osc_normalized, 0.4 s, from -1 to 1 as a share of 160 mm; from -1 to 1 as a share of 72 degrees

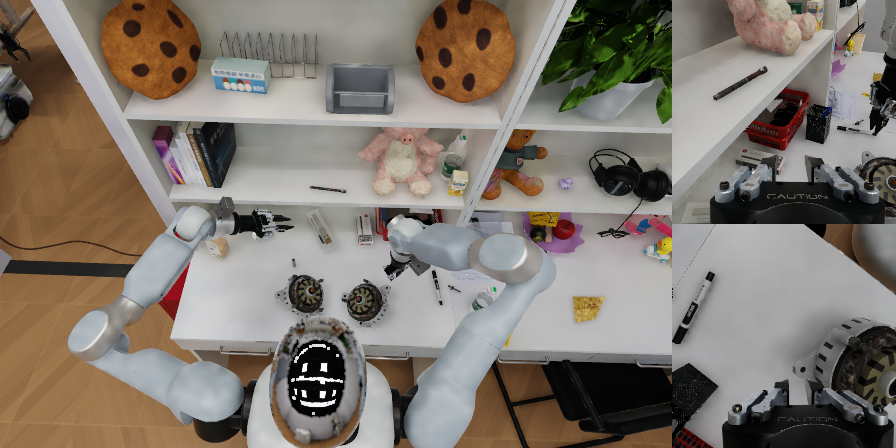R 481 -196 159, 8 1 -100, -61 79 -4, 19. L 565 150 330, 37 -81 -46, -91 -41 0, 30. Camera -143 -26 1368, 57 2 -82, 5 -100 1

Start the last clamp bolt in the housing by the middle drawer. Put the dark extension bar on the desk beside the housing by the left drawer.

[0.102, -0.336, -0.027, -0.084, 0.033, 0.064, 0.63, 0.137, -0.101, 0.214, 0.034, 0.012, -0.025, 0.41]
